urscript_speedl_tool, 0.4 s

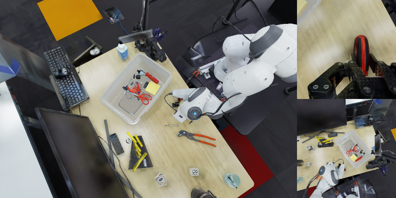R 204 1223 332, -4 92 40, 100 1 7, 31. Camera 1252, 0 96 28, 100 0 0

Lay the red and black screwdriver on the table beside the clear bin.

speedl(in_tool([-0.001, 0.000, 0.001, 0.00, 0.00, 0.00]), a=5)
rq_move(241)
